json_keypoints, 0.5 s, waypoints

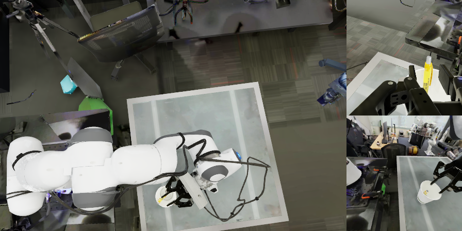R 448 -162 150, -81 -40 -43, -45 89 1, 36. Camera 496 -25 1256, 2 18 -98, 99 -12 0
{"arm": {"points": [545.3, -114.1, 201.0, 460.6, -187.3, 149.5, 435.5, -137.1, 150.0]}}

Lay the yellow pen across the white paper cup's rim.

{"arm": {"points": [511.5, -125.1, 189.6, 424.4, -191.7, 134.9, 404.1, -146.4, 134.6]}}
